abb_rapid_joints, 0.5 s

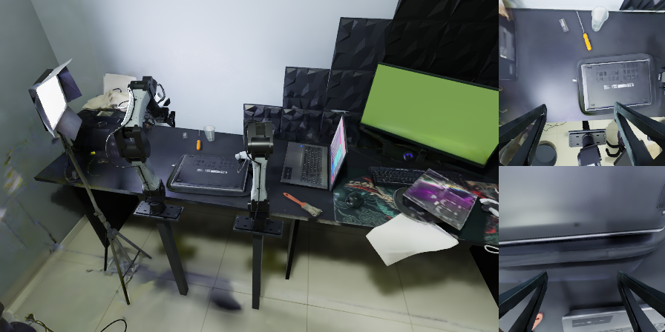R joints 11 101 66 -50 0 -79, 320 -167 45, 8 1 -100, 100 1 8, 98. L joints 12 78 97 -85 7 11, 272 271 297, 43 -3 -90, 0 -100 3, 98. Camera -744 -327 959, 76 14 -64, 18 -98 0
T_ROB_R: MoveAbsJ [11.1,101.1,66.2,-50.3,0.1,-79.4], vmax, fine, tool0;
T_ROB_R: g_MoveTo 97.6;
T_ROB_L: MoveAbsJ [12.4,77.8,97.3,-85.0,6.9,10.7], vmax, fine, tool0;
T_ROB_L: g_MoveTo 98.2;

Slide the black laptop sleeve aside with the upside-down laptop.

T_ROB_R: MoveAbsJ [11.0,100.8,65.1,-53.2,0.1,-80.3], vmax, fine, tool0;
T_ROB_R: g_MoveTo 98.2;
